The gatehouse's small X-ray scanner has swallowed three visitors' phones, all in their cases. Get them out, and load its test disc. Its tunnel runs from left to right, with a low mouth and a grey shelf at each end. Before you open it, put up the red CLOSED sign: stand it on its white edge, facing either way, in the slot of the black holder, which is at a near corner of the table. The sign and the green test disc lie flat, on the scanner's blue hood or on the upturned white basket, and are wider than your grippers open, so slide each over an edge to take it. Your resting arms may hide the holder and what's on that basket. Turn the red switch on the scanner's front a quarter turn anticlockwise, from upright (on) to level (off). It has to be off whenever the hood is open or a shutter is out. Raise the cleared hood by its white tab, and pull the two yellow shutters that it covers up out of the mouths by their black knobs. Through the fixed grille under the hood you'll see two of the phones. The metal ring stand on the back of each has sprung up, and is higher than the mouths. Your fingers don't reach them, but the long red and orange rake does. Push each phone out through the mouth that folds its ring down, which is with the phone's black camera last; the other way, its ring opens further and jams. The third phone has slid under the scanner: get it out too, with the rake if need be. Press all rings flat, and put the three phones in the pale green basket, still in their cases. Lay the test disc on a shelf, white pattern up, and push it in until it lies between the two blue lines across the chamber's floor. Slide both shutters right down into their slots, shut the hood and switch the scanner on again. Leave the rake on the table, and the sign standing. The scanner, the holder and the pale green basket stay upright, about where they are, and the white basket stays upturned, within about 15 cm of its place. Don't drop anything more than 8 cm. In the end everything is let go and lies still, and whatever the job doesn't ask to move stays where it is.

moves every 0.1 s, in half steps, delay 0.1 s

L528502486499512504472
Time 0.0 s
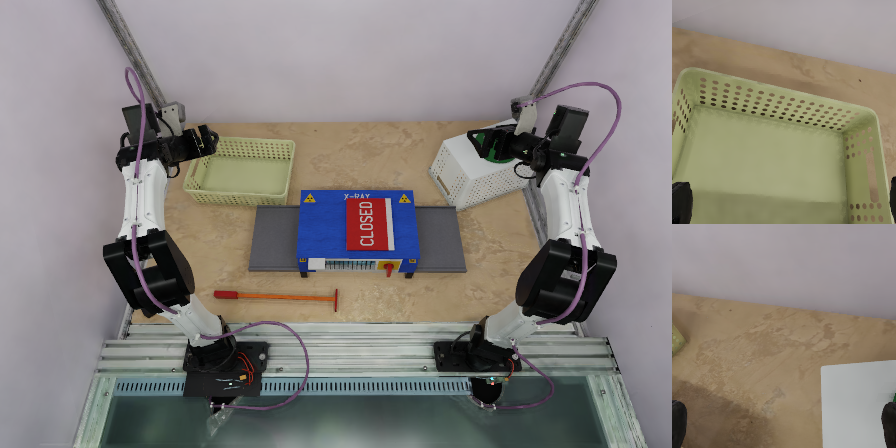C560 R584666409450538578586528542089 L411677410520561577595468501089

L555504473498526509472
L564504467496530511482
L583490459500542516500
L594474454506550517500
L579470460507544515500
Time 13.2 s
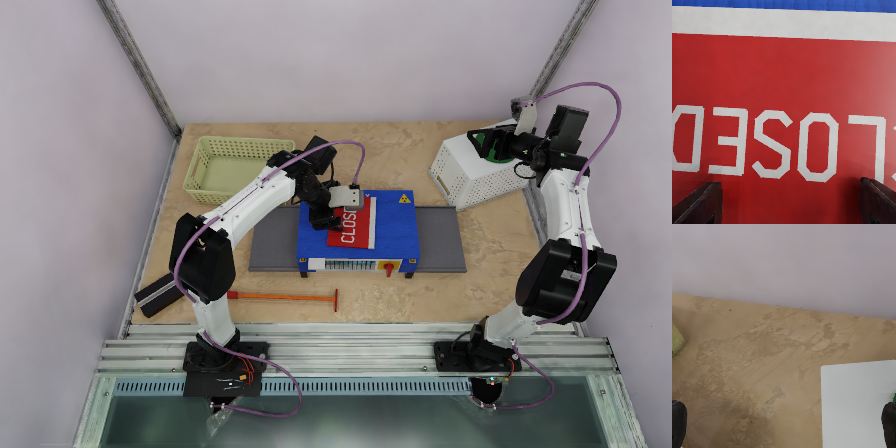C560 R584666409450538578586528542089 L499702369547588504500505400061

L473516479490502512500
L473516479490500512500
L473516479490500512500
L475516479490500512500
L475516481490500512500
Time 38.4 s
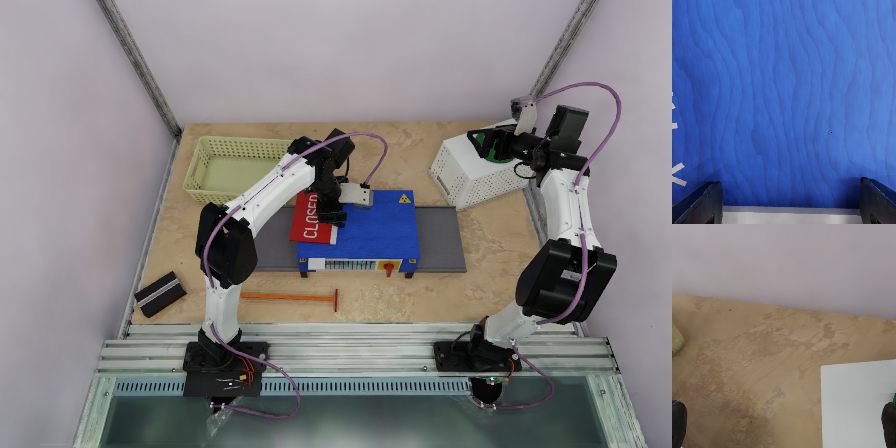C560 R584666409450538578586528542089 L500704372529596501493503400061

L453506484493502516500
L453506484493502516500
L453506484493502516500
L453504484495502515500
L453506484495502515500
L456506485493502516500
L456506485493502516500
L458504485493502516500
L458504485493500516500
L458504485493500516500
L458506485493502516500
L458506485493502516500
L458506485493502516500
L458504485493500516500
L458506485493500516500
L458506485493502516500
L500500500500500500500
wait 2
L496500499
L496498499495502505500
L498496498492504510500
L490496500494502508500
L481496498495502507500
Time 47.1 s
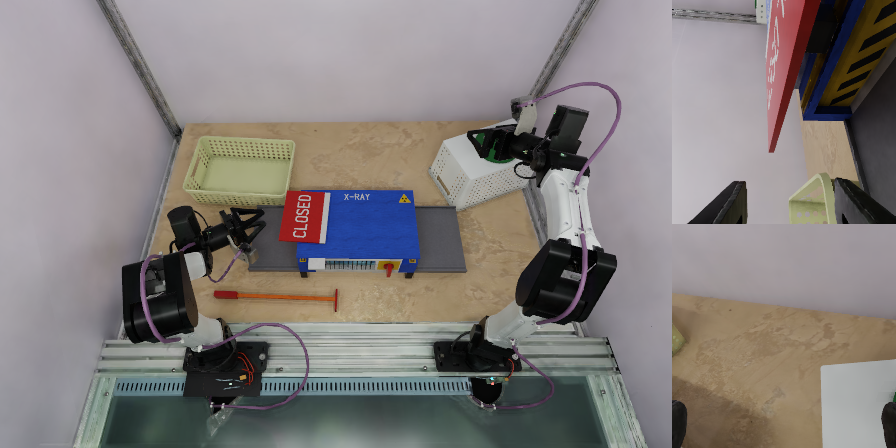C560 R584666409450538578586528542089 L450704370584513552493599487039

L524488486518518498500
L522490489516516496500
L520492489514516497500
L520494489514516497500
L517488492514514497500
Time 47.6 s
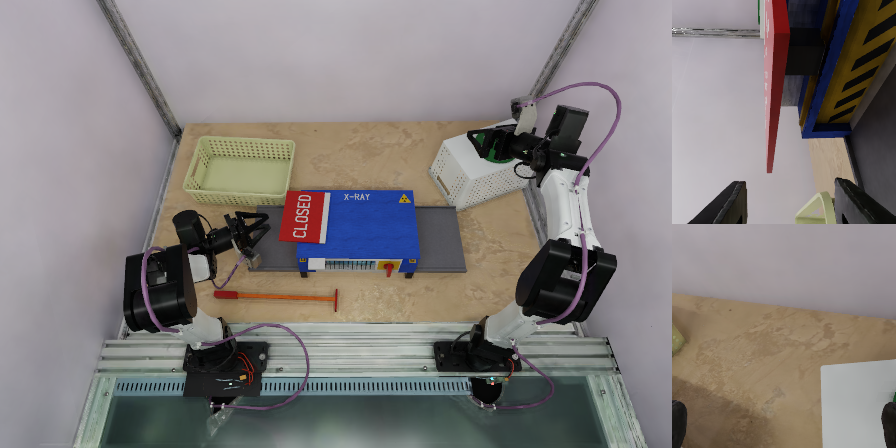C560 R584666409450538578586528542089 L453706368587510549493599491039

L515486493512514497500
L513482493512512497500
L511480495512512497500
L511482495510512498500
L511484495508512498500
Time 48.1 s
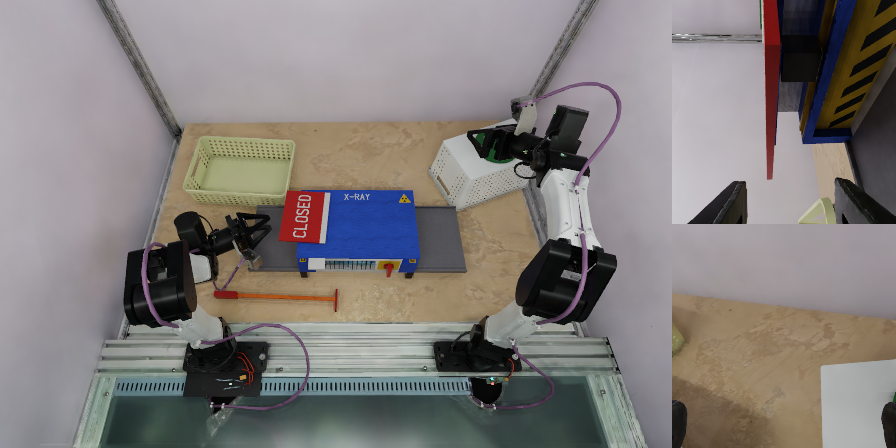C560 R584666409450538578586528542089 L454706368588509548494600493039

L509486496508510498500
L504486501508506500500
L501488504508502500500
L499490506
L499492506
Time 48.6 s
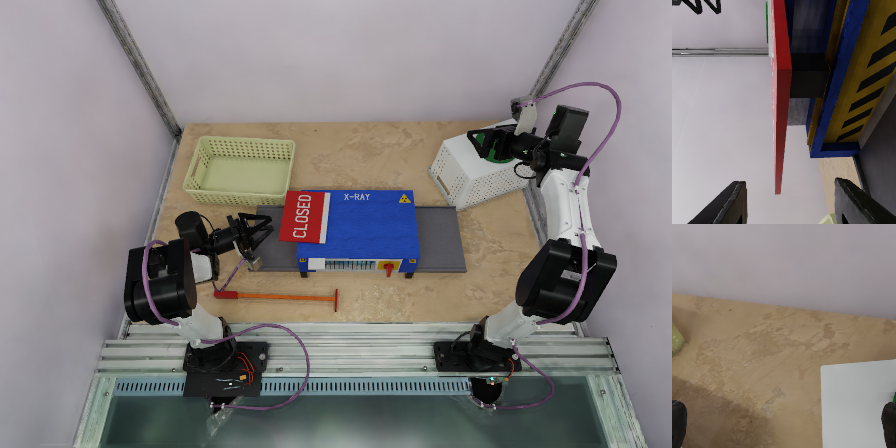C560 R584666409450538578586528542089 L455705366590506544495600496039

L497496505
L499498504
L499500504
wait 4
L518500514498496500500
L532498524498494500500
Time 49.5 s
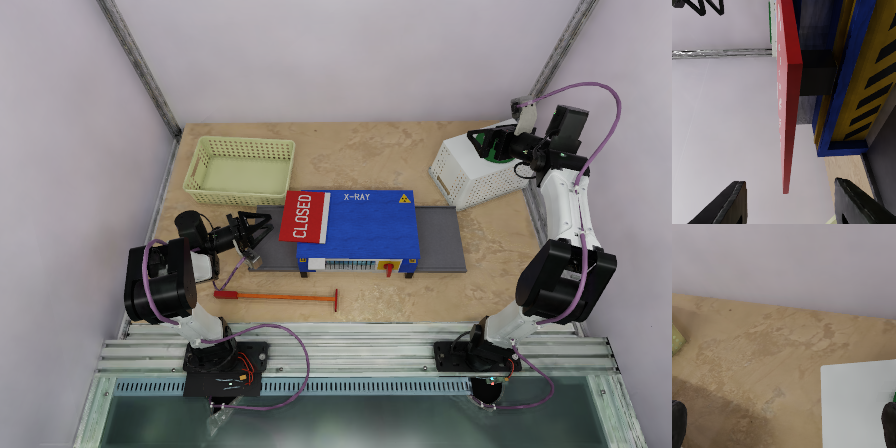C560 R584666409450538578586528542089 L455704367590506543495600498039

L540496532500492500500
L532494534502488500500
L514494528502488500500
L511494522502490500500
L510494518502492500500
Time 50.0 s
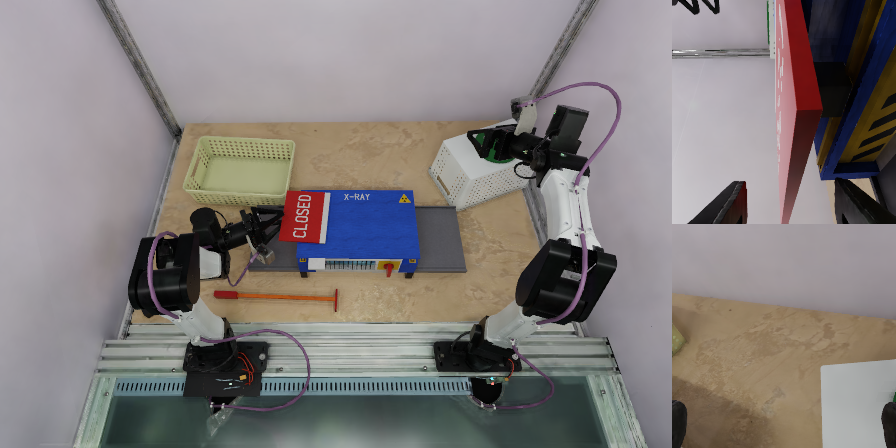C560 R584666409450538578586528542089 L463704370589506544495600496039

L516496515
L515498513502498500500
L513498513
L513498513
L513498511
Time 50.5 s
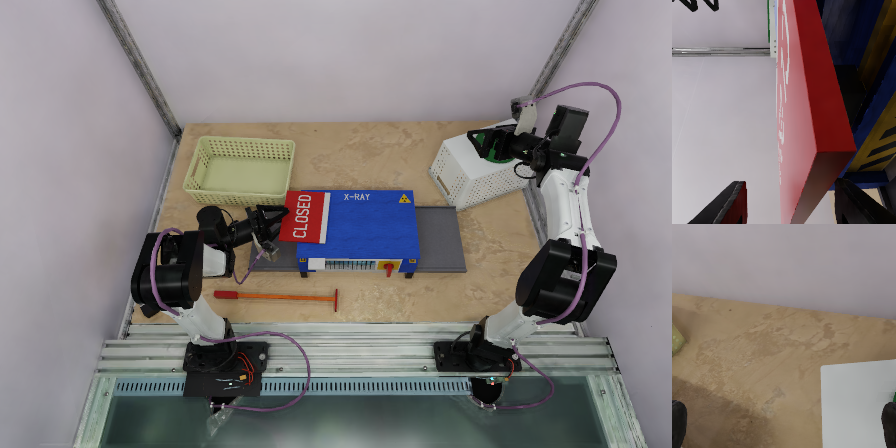C560 R584666409450538578586528542089 L466704372589506544495600496039

L508496510
L502496510
L497496507
L497496505
L497498505
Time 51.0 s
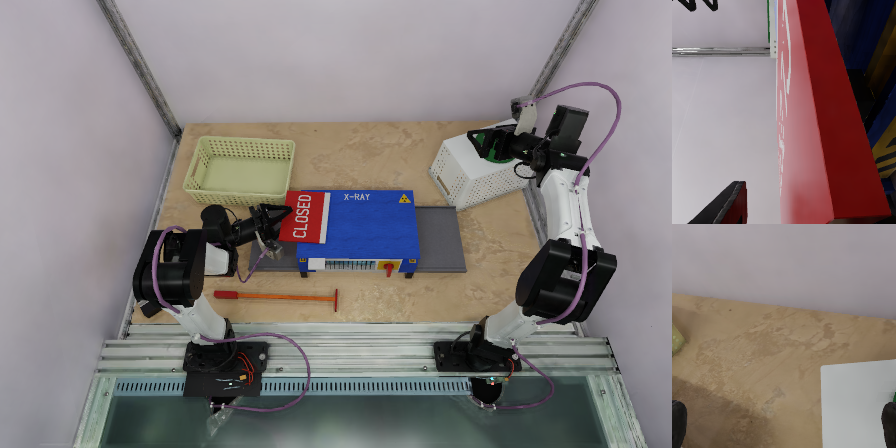C560 R584666409450538578586528542089 L468704373589506545495600496039

L499498504
L498498502
hold
hold
hold
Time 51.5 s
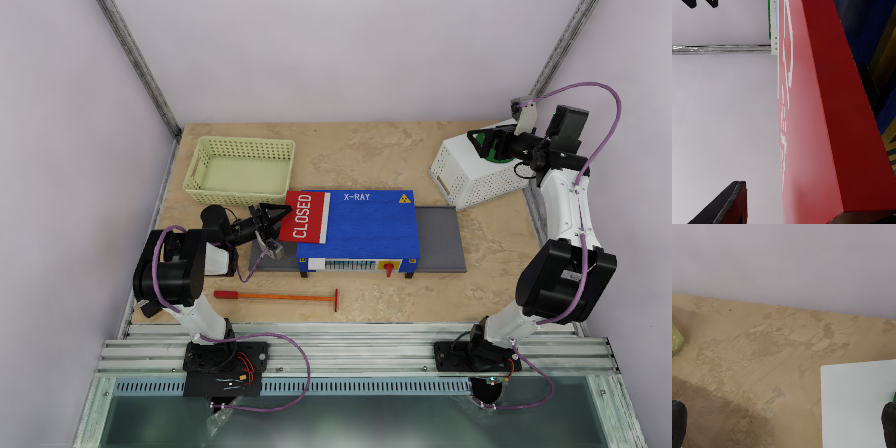C560 R584666409450538578586528542089 L468704374589506546495600497039

hold
L500500500500502500462
L500500500500502500462
L500500498500502500480
L500508498
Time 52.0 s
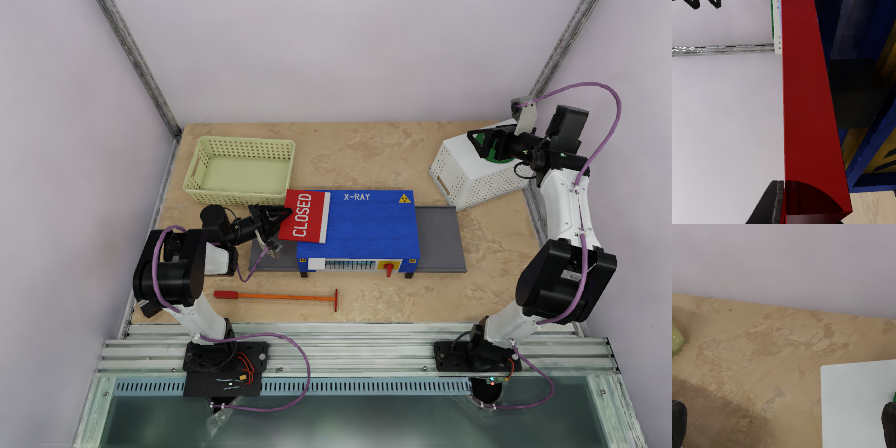C560 R584666409450538578586528542089 L468703374589505546495600499005

L500508498
L500506498
L499498496486500501496
L501492494478500501496
L498478492470498503497
L496470493468496505497
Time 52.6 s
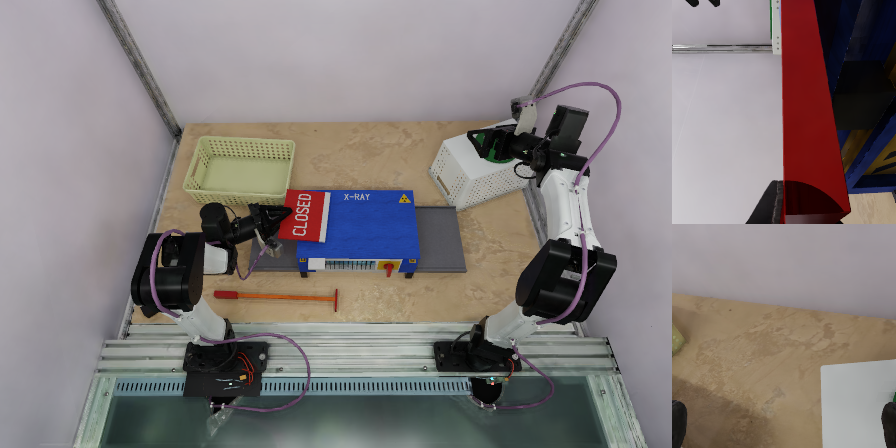C560 R584666409450538578586528542089 L468702374589507545495600494005

L474450492474486510497
L451432493481474515497
L433450484480464519497
L424474480476458520496
L426508474466458522496
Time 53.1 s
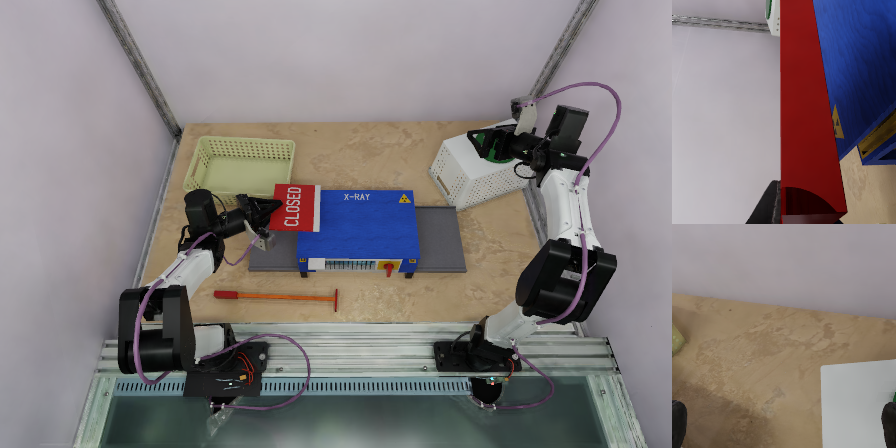C560 R584666409450538578586528542089 L461690372583518554491598481005

L428524471462458523496
L430518471464458524496
L431510468466460524496
L433506468469460525496
L433504466469460525496
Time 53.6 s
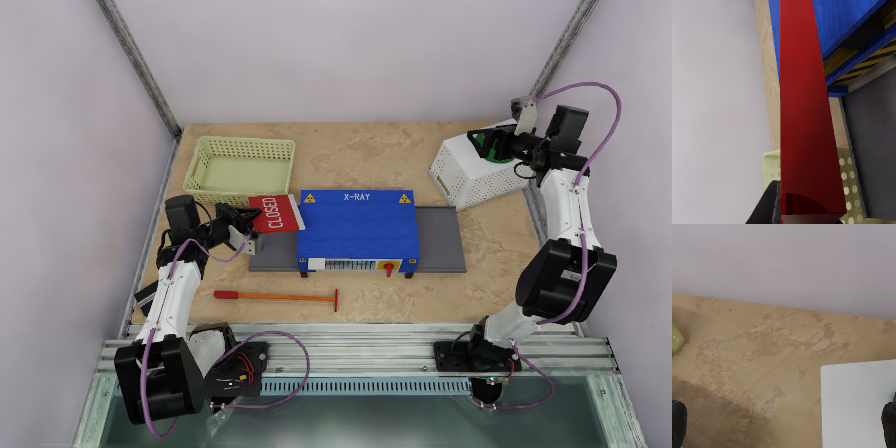C560 R584666409450538578586528542089 L449692366563540566488589457005

L434504464469462525496
L434502462469462525496
L432498460469462525497
L431498458469462527496
L431496456469462527496
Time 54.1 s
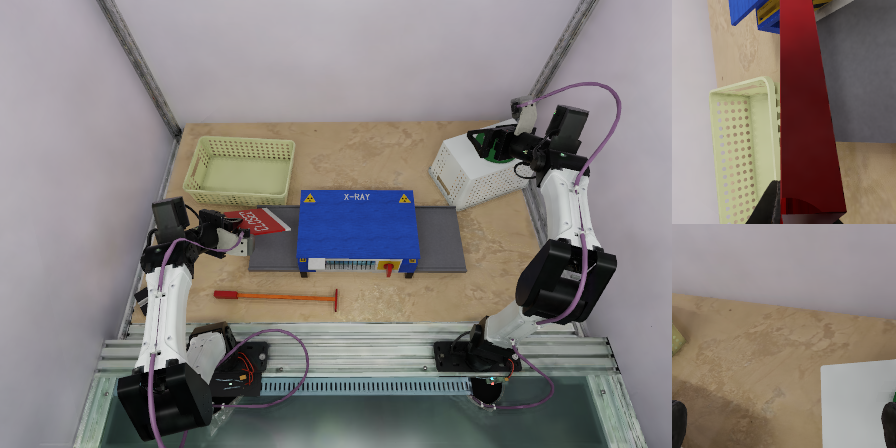C560 R584666409450538578586528542089 L437693360541562567490576436005

L430496454469462527496
L428496455469460525496
L426496455468460524496
L426496455468460524497
L425498457468460524496
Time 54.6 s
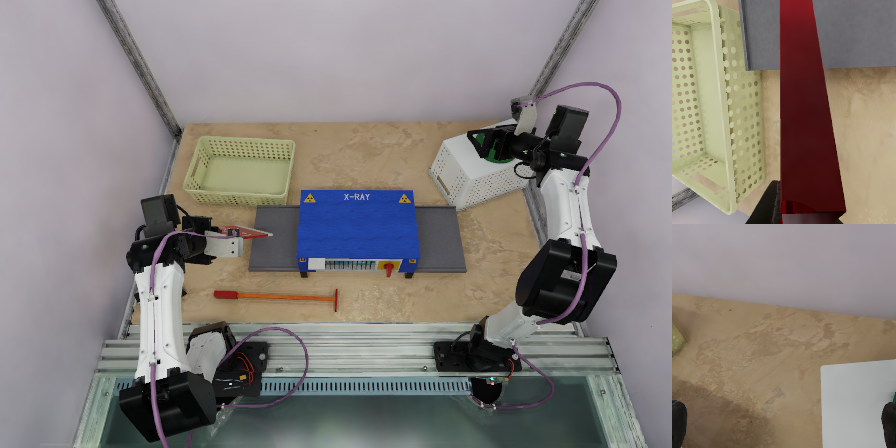C560 R584666409450538578586528542089 L426693352516579559496560420005

L426498455468460524496
L424496456466458524496
L423494458466458524496
L423492458466458524496
L423492458468458524496
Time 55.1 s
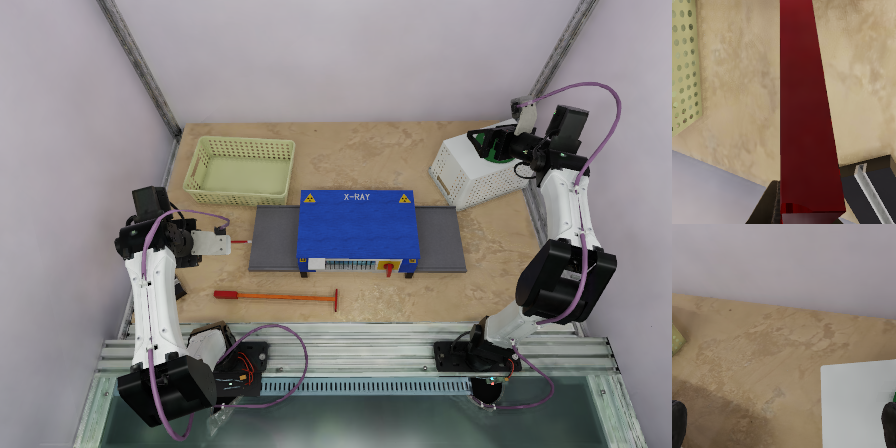C560 R584666409450538578586528542089 L414694345494592540509540409005

L422492456468458524496
L422492456467460526496
L422490456467460526496
L422488456467460526496
L422486456467458528496
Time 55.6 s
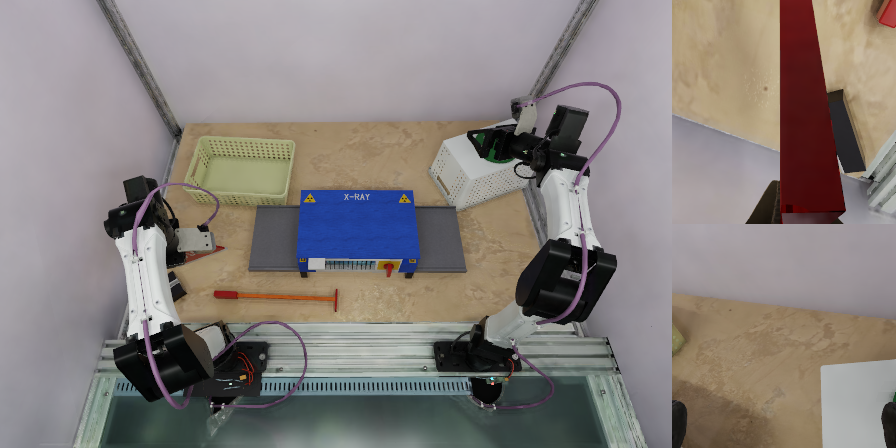C560 R584666409450538578586528542089 L401695339478596515528521406005

L425488457469460527496
L428488461469462525496
L426490461471464525496
L429490465473466527496
L440490468479472525496
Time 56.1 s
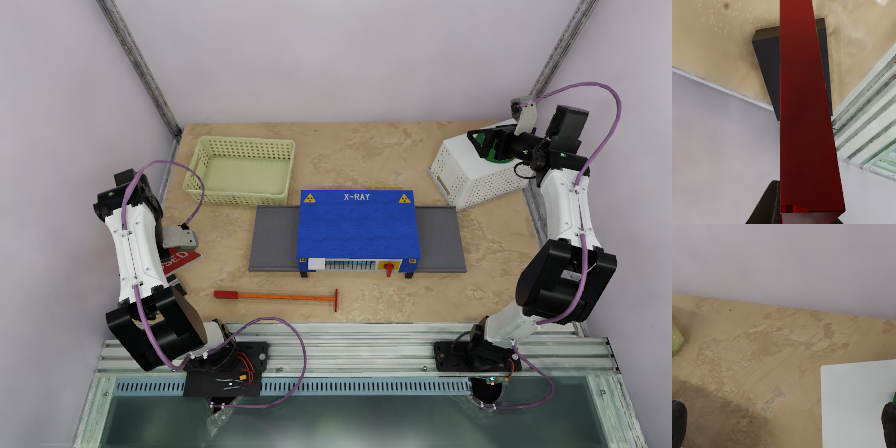C560 R584666409450538578586528542089 L389696334467594490547507412005

L455494471482478520496
L463496473484484518496
L470500476485486514496
L474500477487490513496
L476502477488490511496
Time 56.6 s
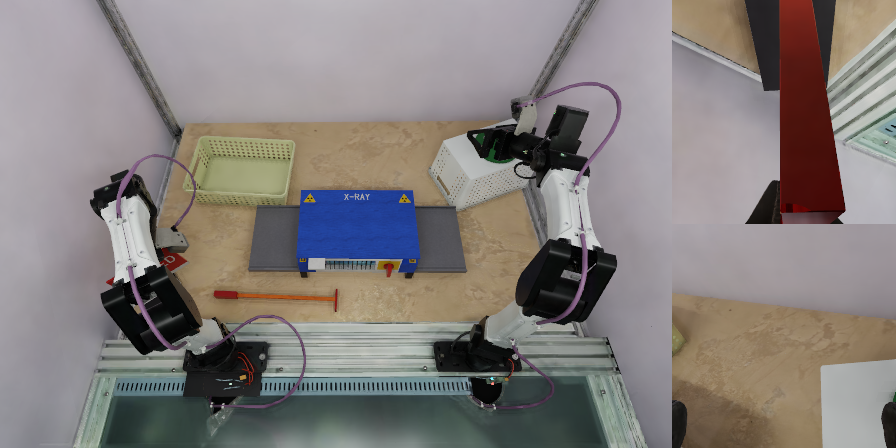C560 R584666409450538578586528542089 L383698331463590477557503418005

L477502479488492511496
L478506476486492509496
L479508480486494509496
L483504481490496508496
L486500483492498508496
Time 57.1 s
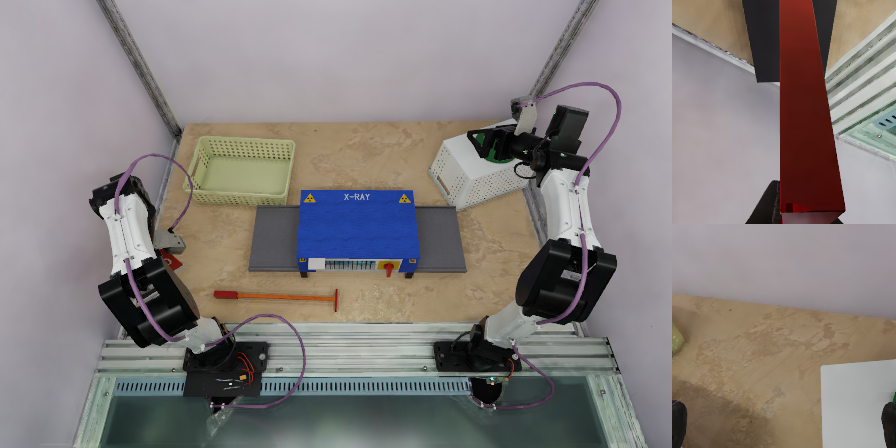C560 R584666409450538578586528542089 L381700330462588472560501420005

L488498482494498508496
L490496484494498508496
L490498484494498508496
L490496484494500508496
L491498486494500508496
L494496491495500505496
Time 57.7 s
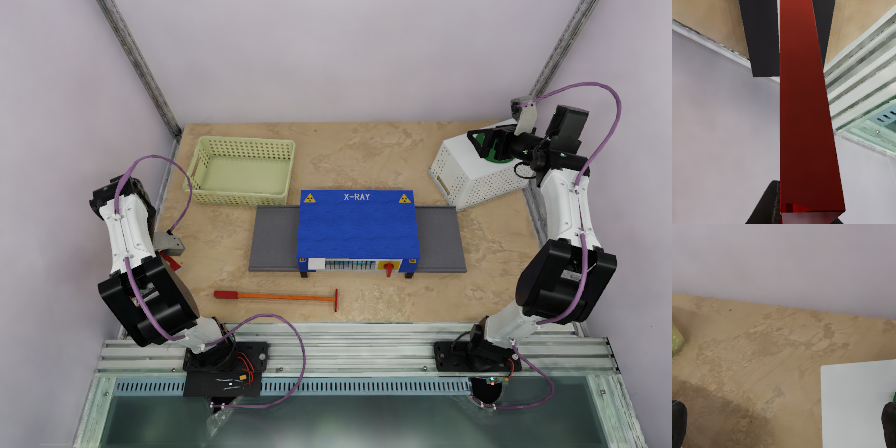C560 R584666409450538578586528542089 L380700329461587469561500421005

L497494495
L500496498
hold
hold
hold
